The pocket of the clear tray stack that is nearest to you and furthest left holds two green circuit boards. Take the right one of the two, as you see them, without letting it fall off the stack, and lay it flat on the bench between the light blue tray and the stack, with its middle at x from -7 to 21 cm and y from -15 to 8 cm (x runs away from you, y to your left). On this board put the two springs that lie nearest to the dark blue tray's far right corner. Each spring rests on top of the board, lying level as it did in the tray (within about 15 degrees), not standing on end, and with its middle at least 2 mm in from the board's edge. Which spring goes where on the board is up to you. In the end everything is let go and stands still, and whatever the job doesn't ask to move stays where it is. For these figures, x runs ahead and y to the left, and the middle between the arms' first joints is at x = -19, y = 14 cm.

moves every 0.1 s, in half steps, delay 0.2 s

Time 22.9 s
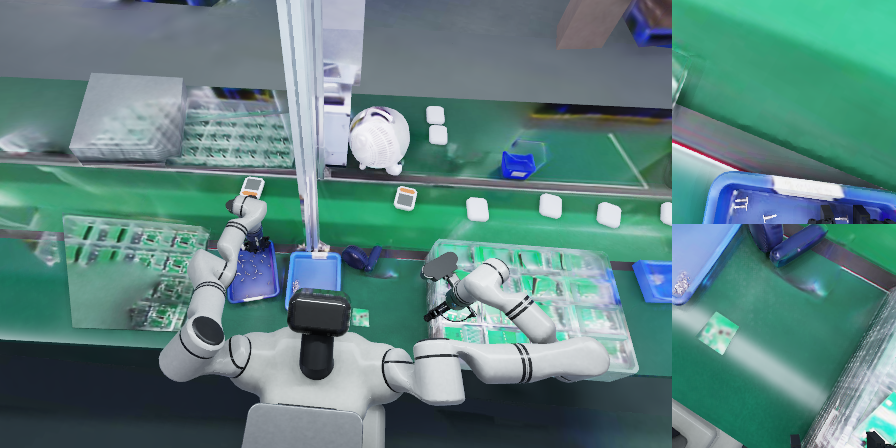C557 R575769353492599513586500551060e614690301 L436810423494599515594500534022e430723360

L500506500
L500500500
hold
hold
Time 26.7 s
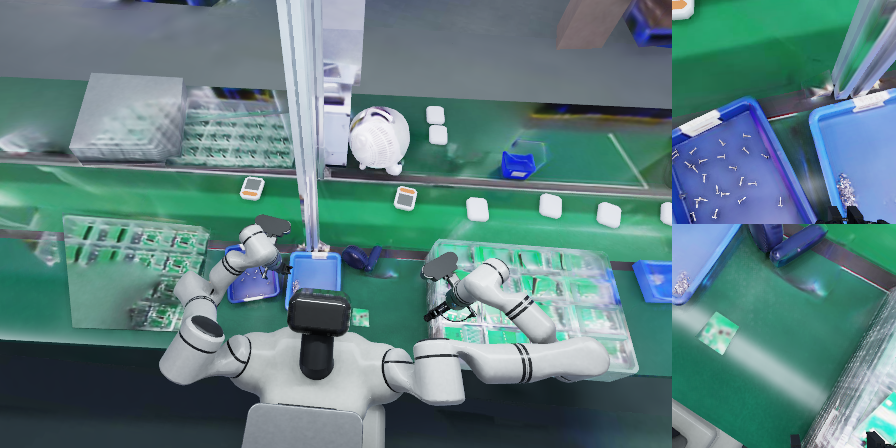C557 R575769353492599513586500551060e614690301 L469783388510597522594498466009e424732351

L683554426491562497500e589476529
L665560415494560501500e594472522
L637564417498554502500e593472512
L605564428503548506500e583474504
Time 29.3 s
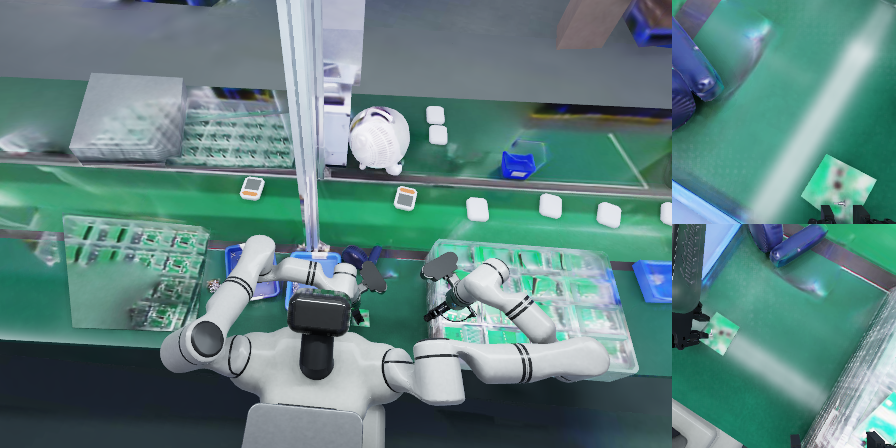C557 R575769353492599513586500551060e614690301 L516801364515599508550499413021e452712363

L410438548500482502500
L408438548502482502500
L410438546500480502500
L408438546500480502500
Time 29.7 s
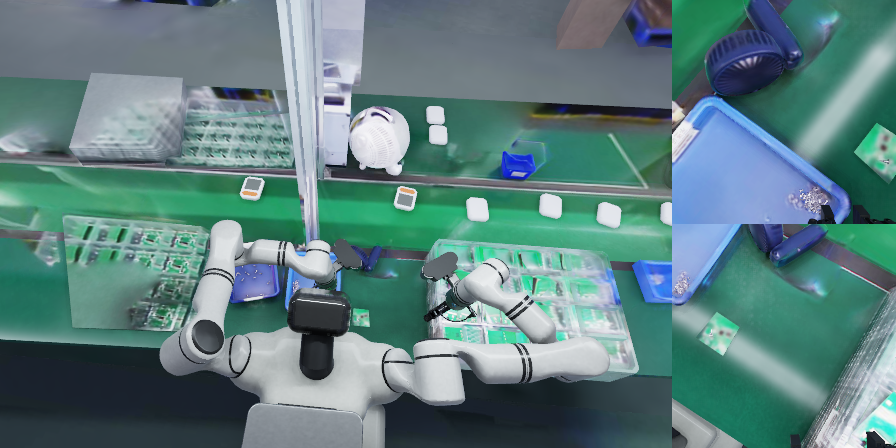C557 R575769353492599513586500551060e614690301 L498788373513599509560500420021e435704368

L408438546500482502500
L407438544500482502500
L407438544500482502500
L407438542500482502500
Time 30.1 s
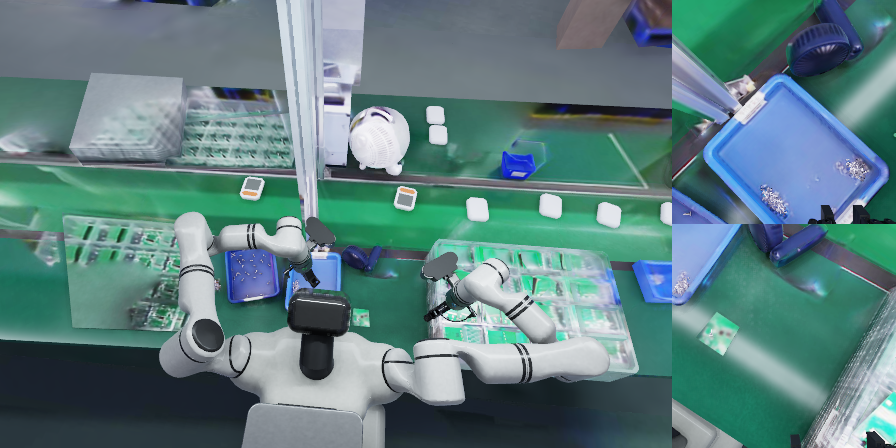C557 R575769353492599513586500551060e614690301 L481775382511599510570499428021e420696367

L407438542500480502500
L407438540500480502500
L407438540500482502500
L407438540498482502500
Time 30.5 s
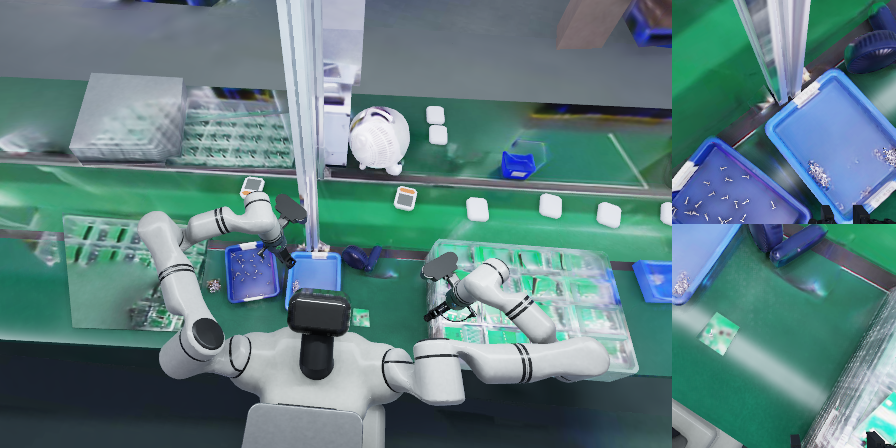C557 R575769353492599513586500551060e614690301 L463762390510599511578500437021e407687363

L445464524498488502500
L481490507
hold
hold
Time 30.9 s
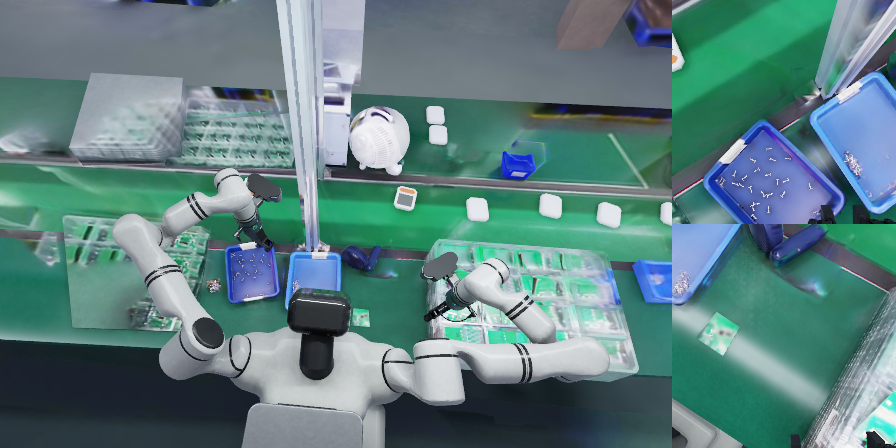C557 R575769353492599513586500551060e614690301 L451754395508599511583500444021e402682359

hold
L501508508502498498500e498506500
L505528532501494494500e503526504
L505558558501488492500e512554510
L500588571501484492500e518576511
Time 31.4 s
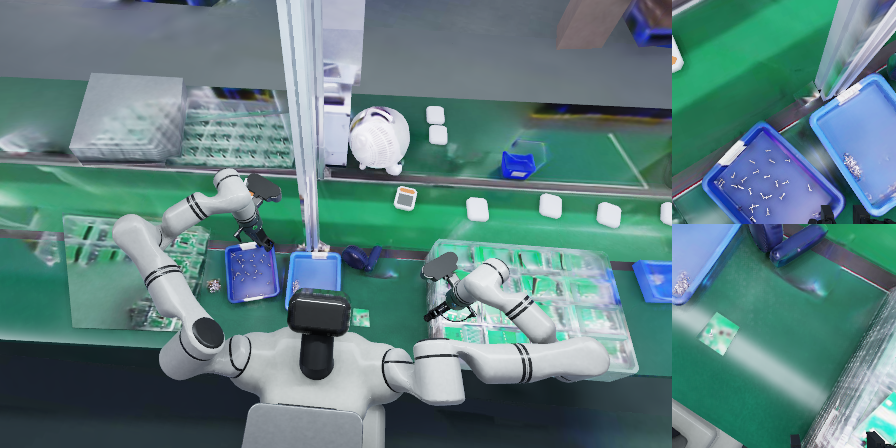C557 R575769353492599513586500551060e614690301 L452756398509599512583499445021e402686360

L490618568499482494500e524590509
L471640553496482499500e529596502
L460650528493484505500e530594496
L456642504491486509500e531584489
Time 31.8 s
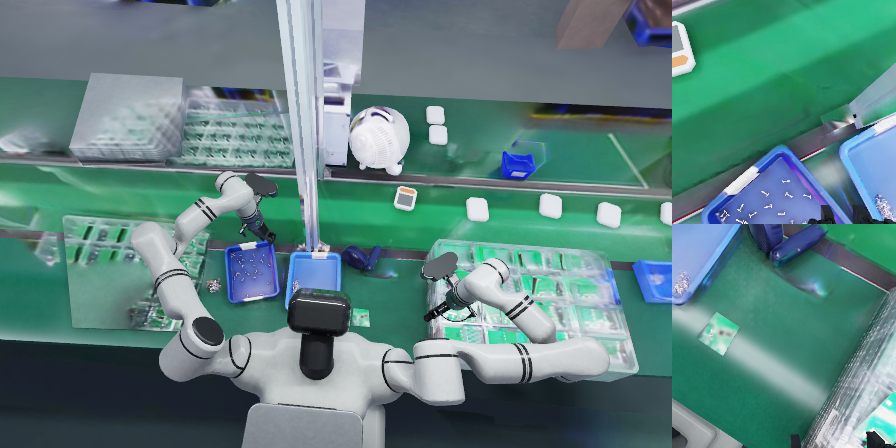C557 R575769353492599513586500551060e614690301 L448778413511598514590497456021e406700361

L464616487493492509500e525566488
L480574485495496505500e513540490
L493532491e507516495
L500508500
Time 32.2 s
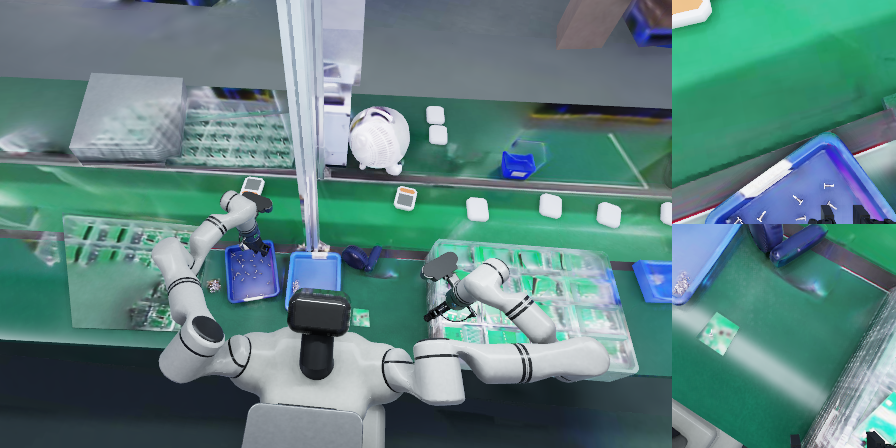C557 R575769353492599513586500551060e614690301 L439801413504599510593500463021e410713359

L500502500
hold
hold
hold
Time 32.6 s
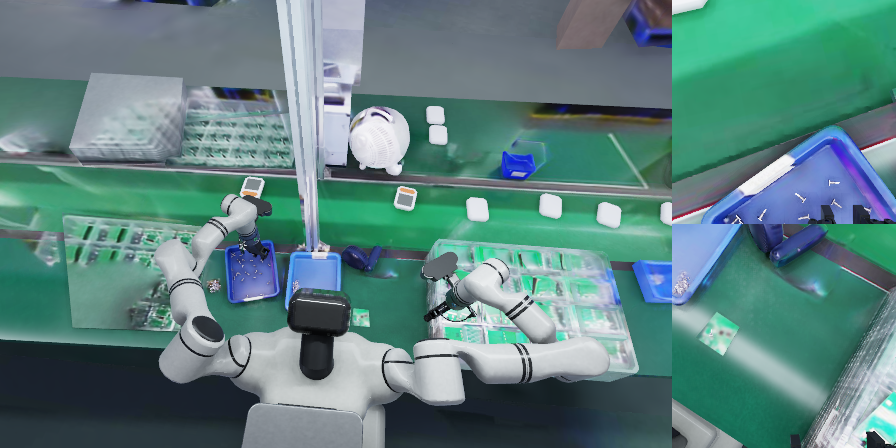C557 R575769353492599513586500551060e614690301 L439802413504599510593500463021e411714359

hold
L502502502
L503504506
L503506508
L505504507
L505502505
L505504505
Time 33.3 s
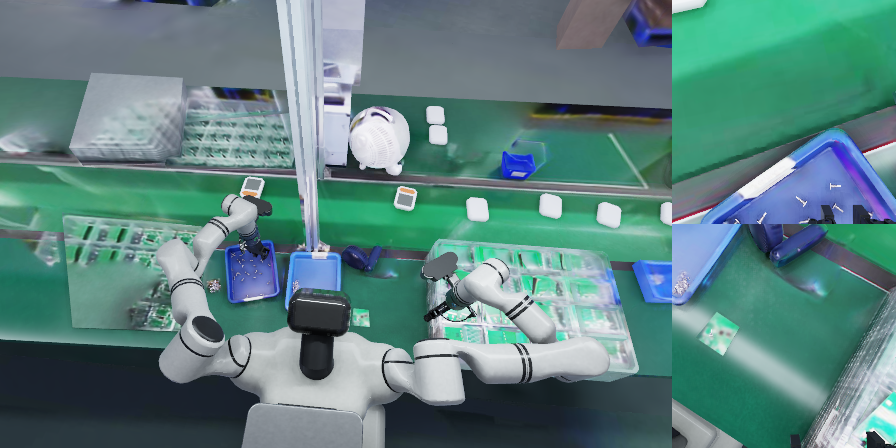C557 R575769353492599513586500551060e614690301 L440803413504599509593500463021e412715359

L505504507
L505504507
L505506507
L503504506
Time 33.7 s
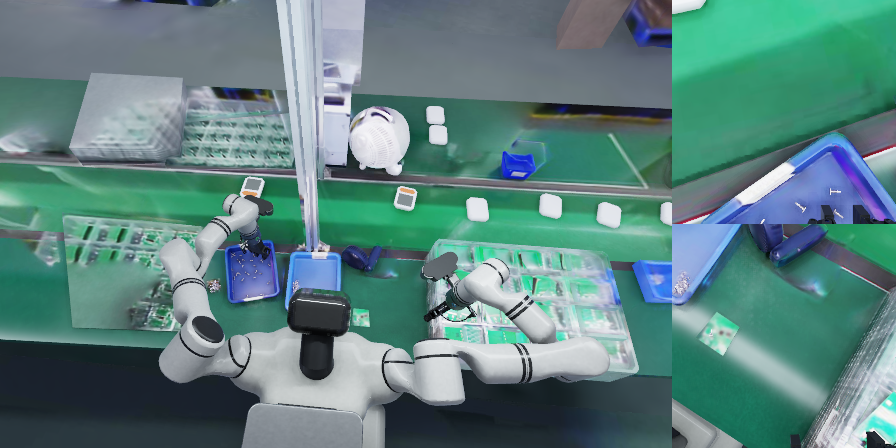C557 R575769353492599513586500551060e614690301 L440804415504599509593500463021e414715360

L503504506
L503506506
L505506505
L505506505
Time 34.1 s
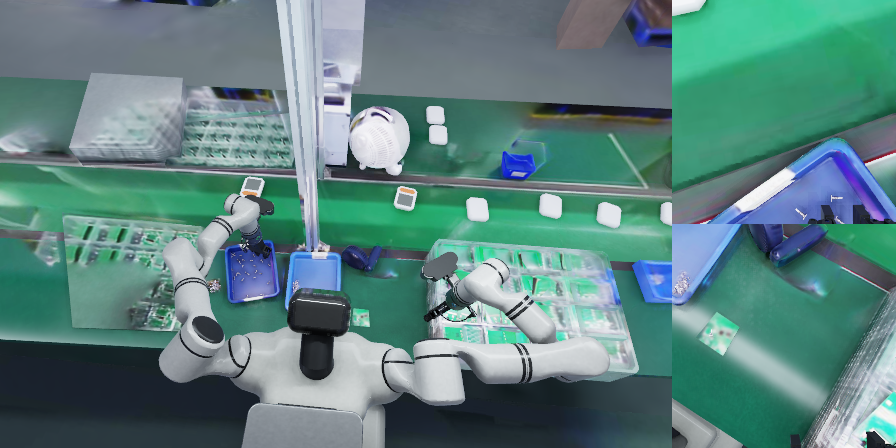C557 R575769353492599513586500551060e614690301 L441805416504599509593500463021e415715361

L503504504
L503504504
L503506504
L503508504
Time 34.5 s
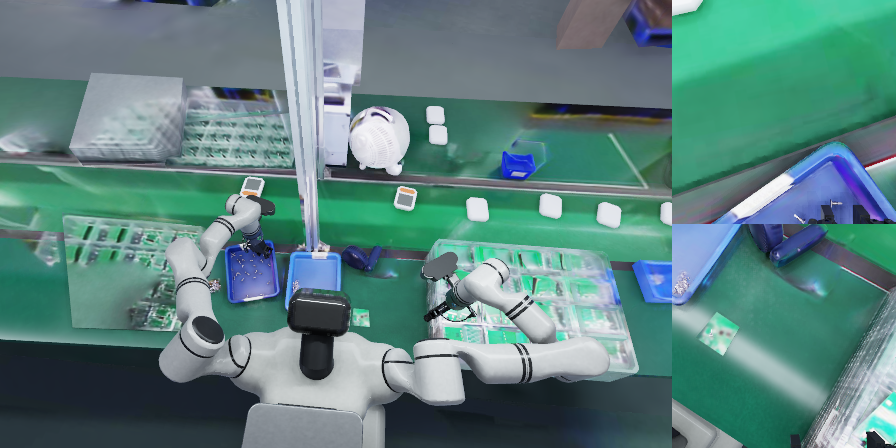C557 R575769353492599513586500551060e614690301 L441806416504599509593500463021e417715361

L503508504
L503504504
L503504504
L500508502
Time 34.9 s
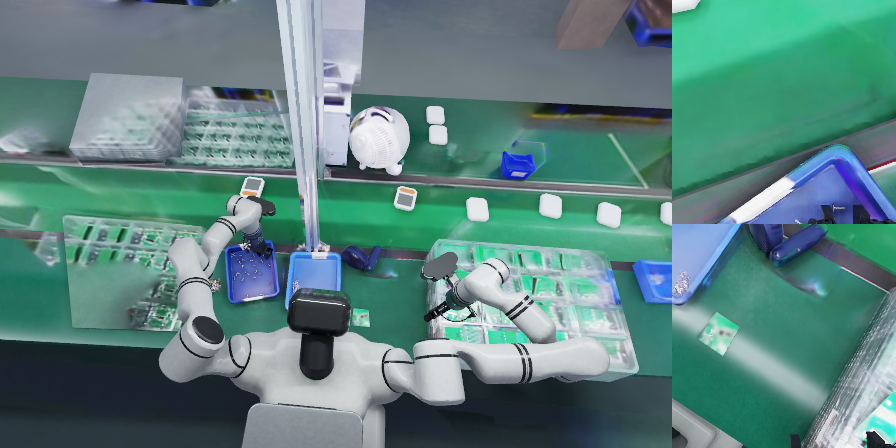C557 R575769353492599513586500551060e614690301 L441808417504599509593500463021e418716361

L502508502
L502508502
L500506502
L500504500
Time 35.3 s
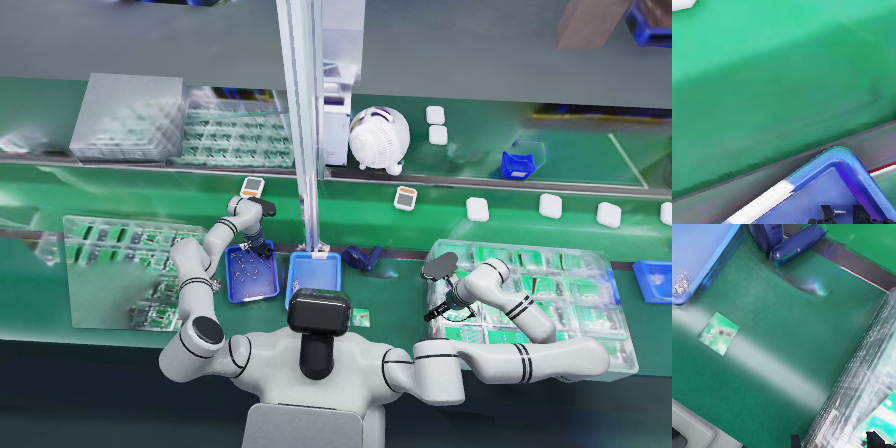C557 R575769353492599513586500551060e614690301 L442810417504599509593500463021e419716361

L500504500
L500506500
L500506500
L500500500
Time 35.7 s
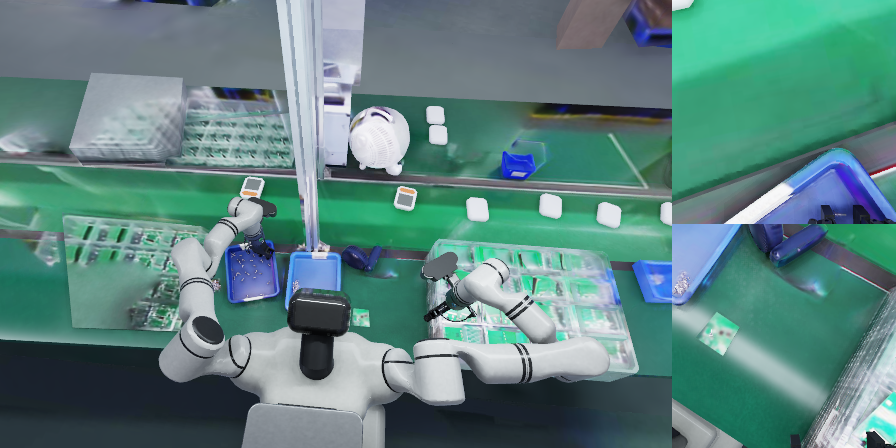C557 R575769353492599513586500551060e614690301 L442810417504599510593500463021e419716361

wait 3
L500502500
L500504500
L500504500500500500486
L500506500500500500486
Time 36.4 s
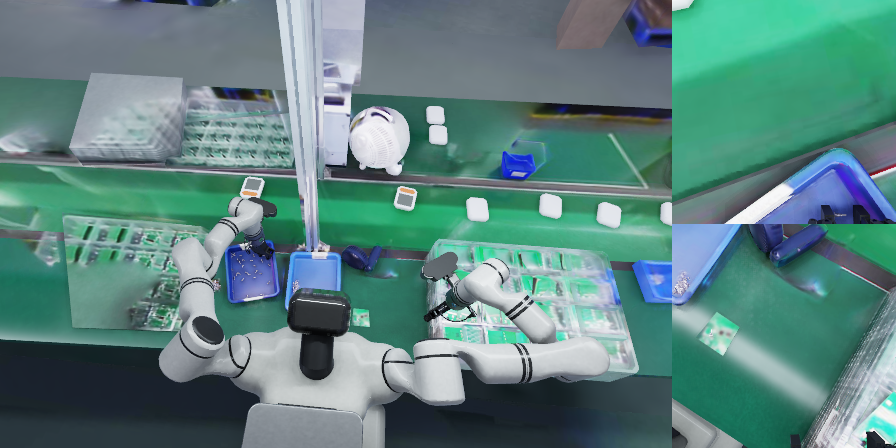C557 R575769353492599513586500551060e614690301 L442810417504599510593500463021e420717361

L498504498500500500493
hold
hold
hold
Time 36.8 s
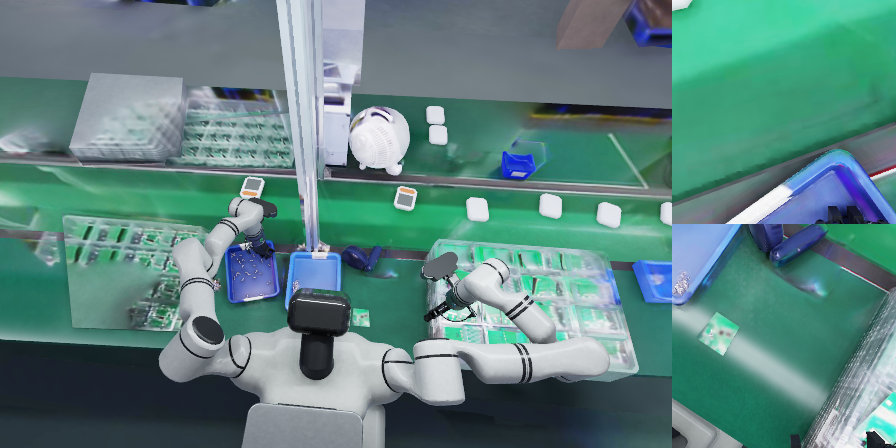C557 R575769353492599513586500551060e614690301 L442811417504599510593500463010e420717361

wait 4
L498484498
L498466498
L516448471506506497500
L535438438511512494500
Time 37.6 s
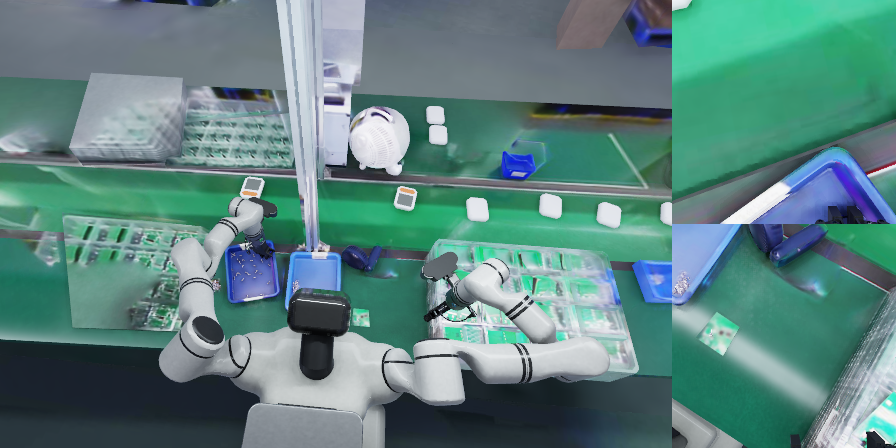C557 R575769353492599513586500551060e614690301 L442808417504599510593500462010e416716360

L531442421514516496500
L525442423514514496500
L532442427514516496500
L534440428514516496500
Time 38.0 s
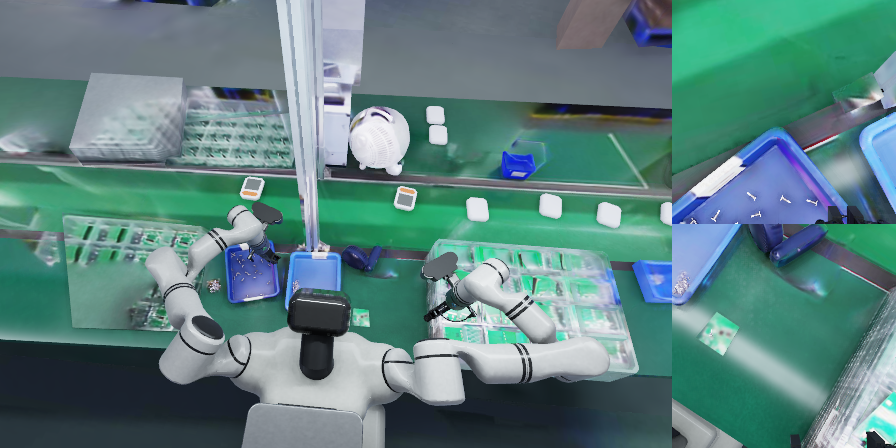C557 R575769353492599513586500551060e614690301 L453795402511598518588498453010e404716354

L516466459508508497500
L495492493
L492498503
L498498502
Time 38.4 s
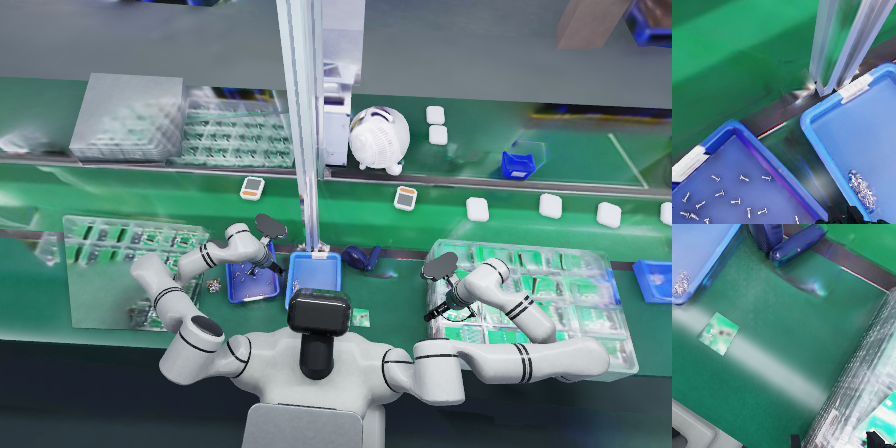C557 R575769353492599513586500551060e614690301 L457787392515596523585499447010e399716350

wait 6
L510500501500502500500e507500507
L542506496495506497500e523500519
L587518487491514493500e547502533
L628522475488520490500e571502544
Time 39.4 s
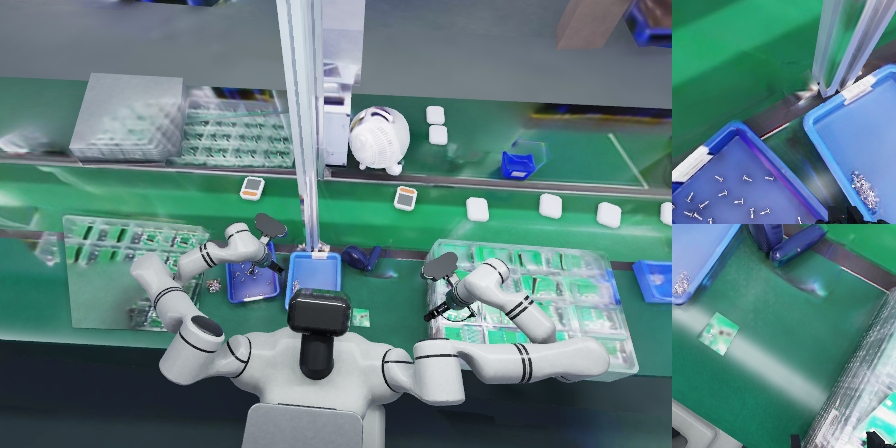C557 R575769353492599513586500551060e614690301 L460787393515596522584499446010e403716353

L652524461488526490500e590500549
L662528448487530492500e608496549
L664534435487532496500e624490542
L655536426492532501500e632484531
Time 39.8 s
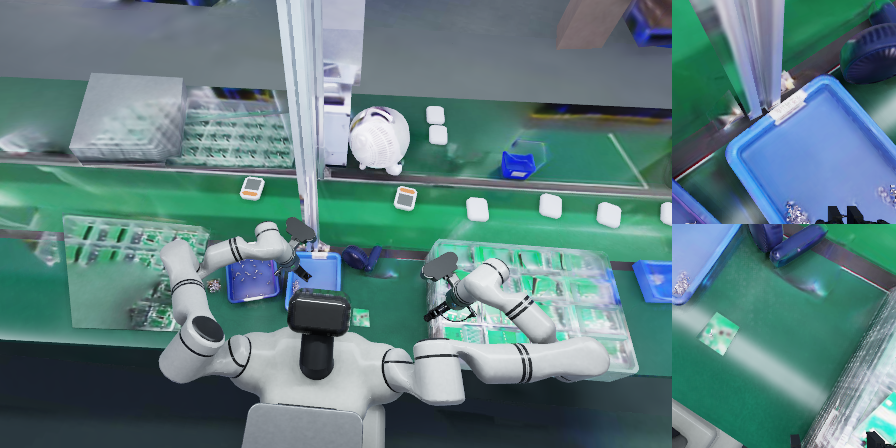C557 R575769353492599513586500551060e614690301 L487793386523597510574489434010e419715361

L636538423497532505500e634480516
L615540428501530506500e630480501
L592542440505526509500e620480488
L572538451509524509500e606484478
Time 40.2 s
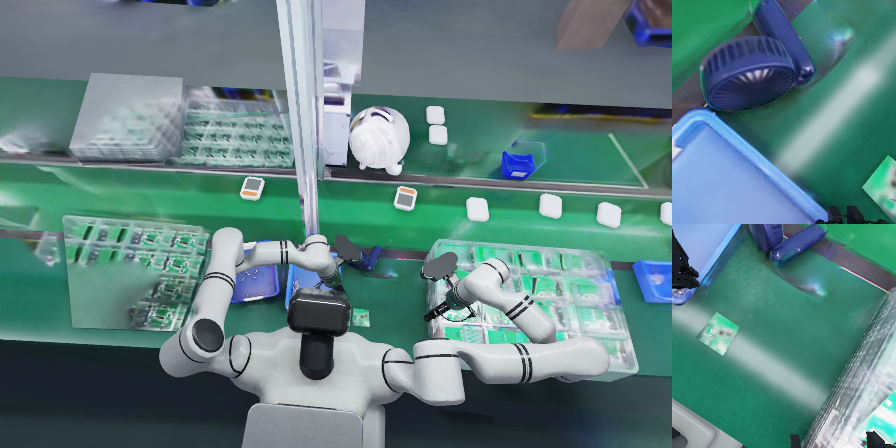C557 R575769353492599513586500551060e614690301 L514802373521598503559490420010e444711365

L555532462509520507500e585488475
L537526474509514507500e563492476
L522514485507510503500e538496484
L511506490e515498494
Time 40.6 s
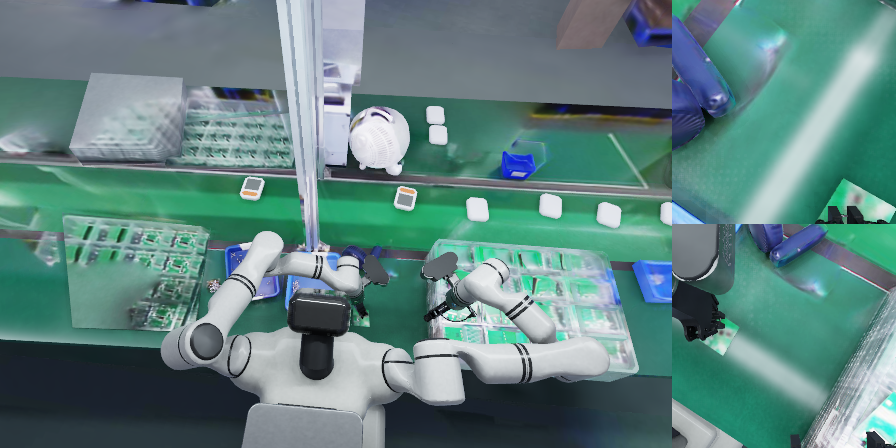C557 R575769353492599513586500551060e614690301 L525809367516598508549499413010e461708362

hold
hold
L499502496
L499502496
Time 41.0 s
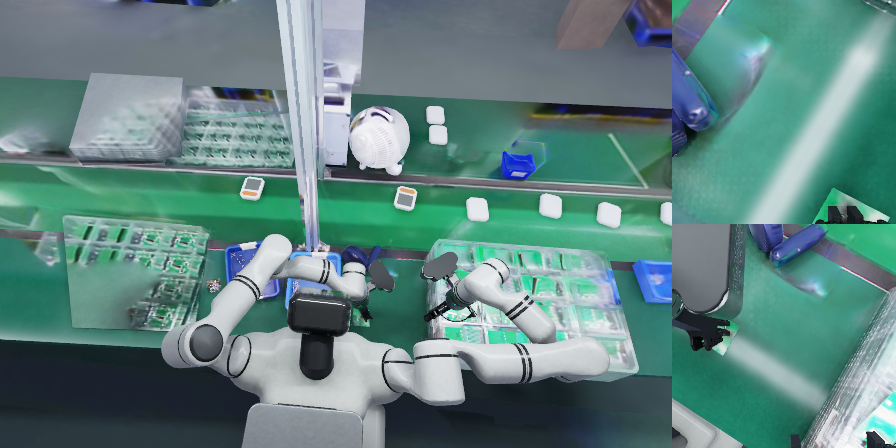C557 R575769353492599513586500551060e614690301 L527809366516598509547500412010e465708361

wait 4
L500504500
L500508500
L498508500
L498506500
L498502502500500500512
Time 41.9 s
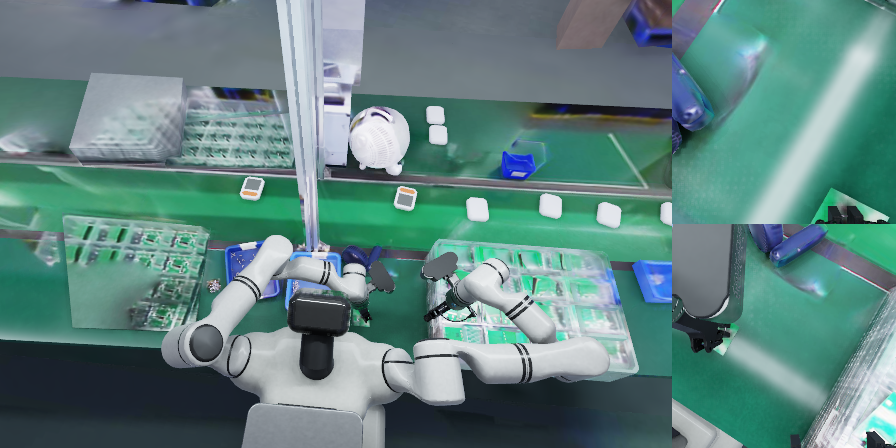C557 R575769353492599513586500551060e614690301 L527810365516598508546500411010e465708360

L498500502500500500512e506486501
L498498502500498500508e508484501
L500496500
L500484500
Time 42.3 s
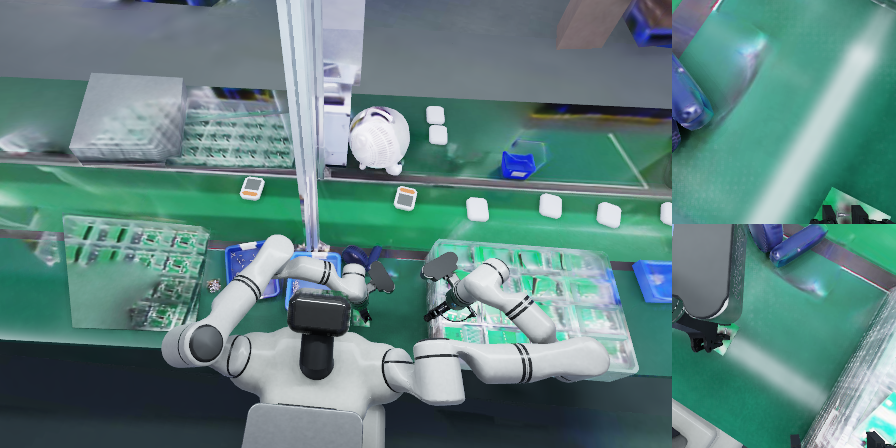C557 R575769353492599513586500551060e614690301 L526810366516598509546500411020e465707361

L501472504
L464452514500488500500
L424440521502476500500
L407436538504472499500
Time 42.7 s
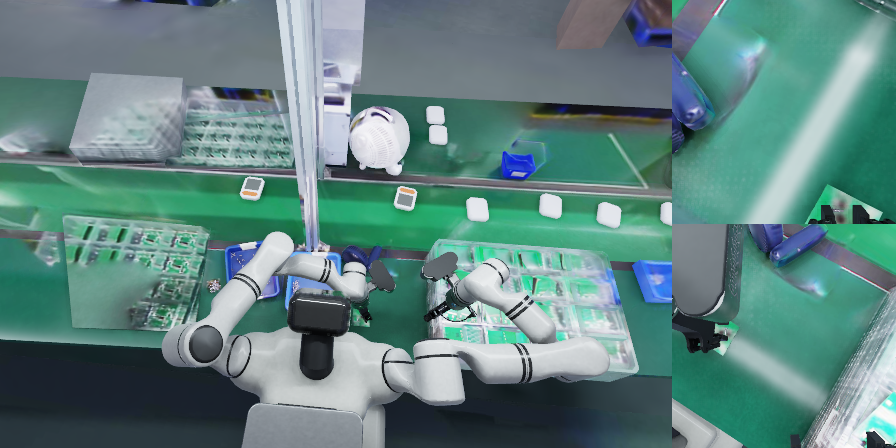C557 R575769353492599513586500551060e614690301 L525805364516598507549499413021e462702363

L407434540504472497500
L409434538504470497500
L408434536506470499500
L408436534504472499500
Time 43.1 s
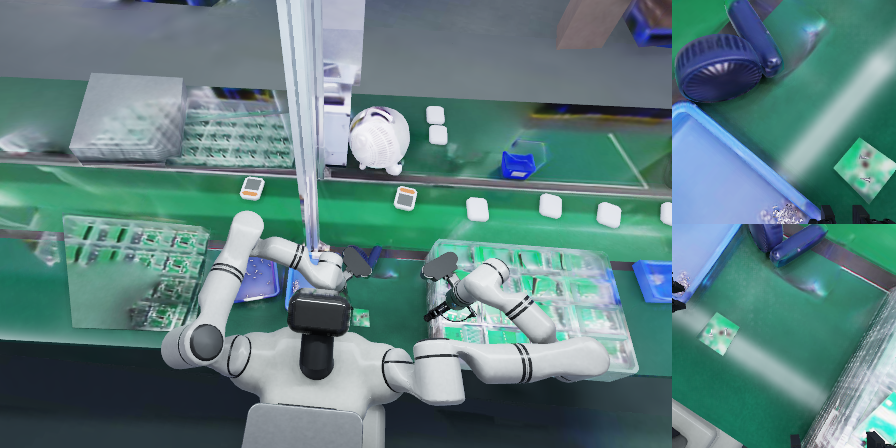C557 R575769353492599513586500551060e614690301 L506792368515598511565499424021e445692369

L408436532504472497500
L443462525502480500500
L480488515502494500500
L498498502
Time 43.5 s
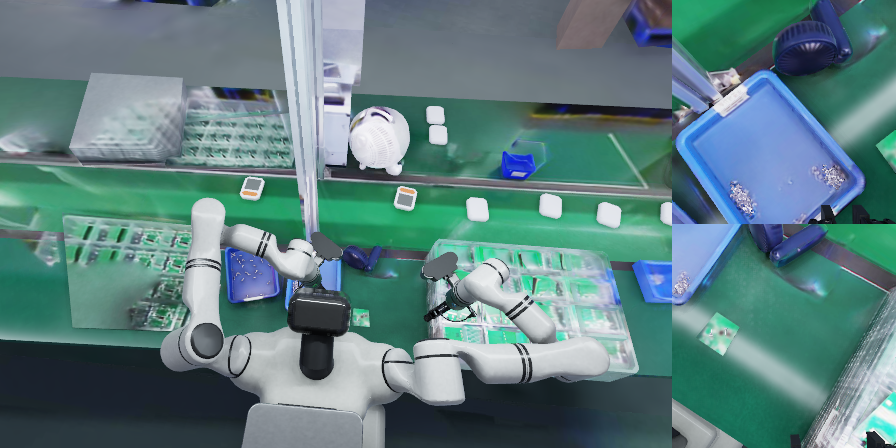C557 R575769353492599513586500551060e614690301 L490781373513598516577500436021e431684370

hold
L501498504
L501498504
hold
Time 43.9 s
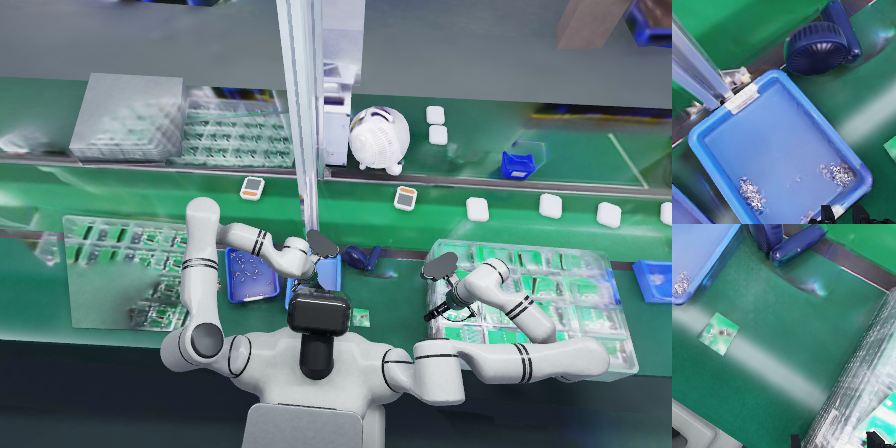C557 R575769353492599513586500551060e614690301 L489781373513598516577500436021e429683370

hold
hold
hold
hold
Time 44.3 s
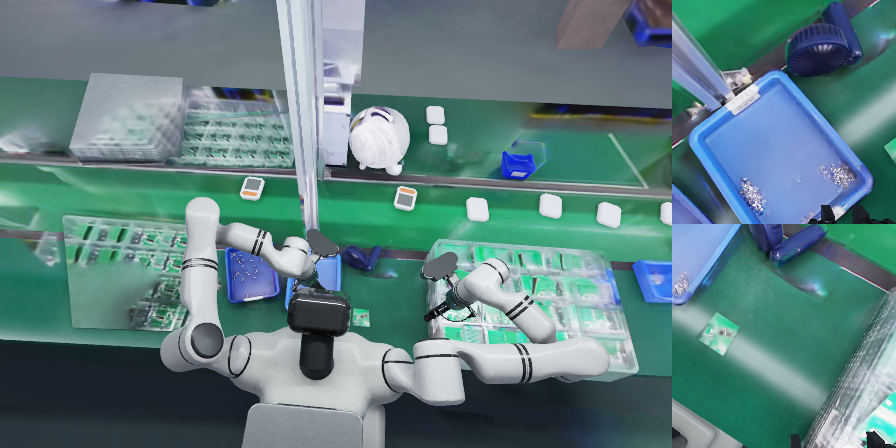C557 R575769353492599513586500551060e614690301 L490781373513598516577500436021e429683370

hold
hold
hold
hold
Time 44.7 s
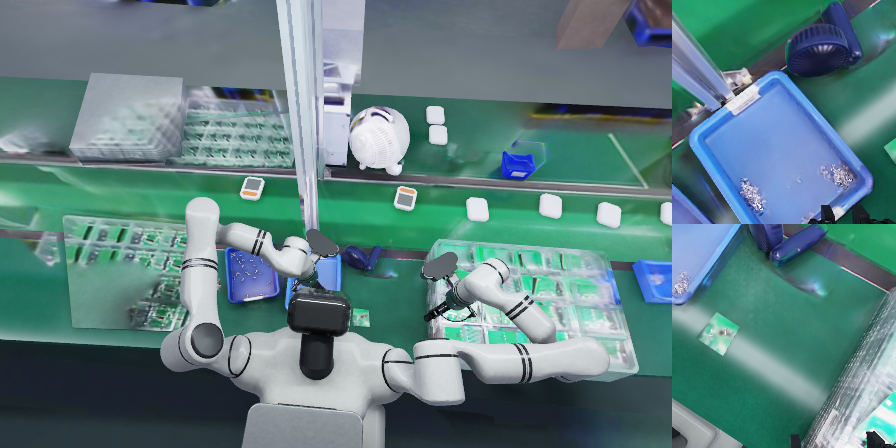C557 R575769353492599513586500551060e614690301 L490781374514598516577500436021e429683370

hold
hold
hold
hold
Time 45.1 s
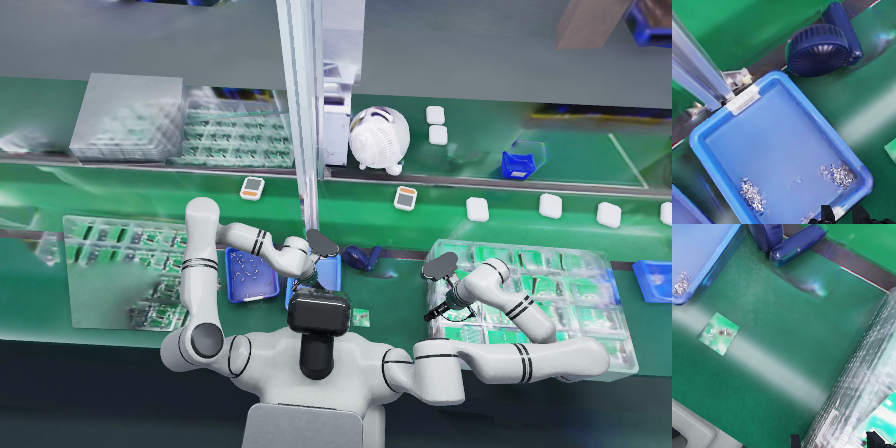C557 R575769353492599513586500551060e614690301 L490781374513598516577500436021e429683370

done
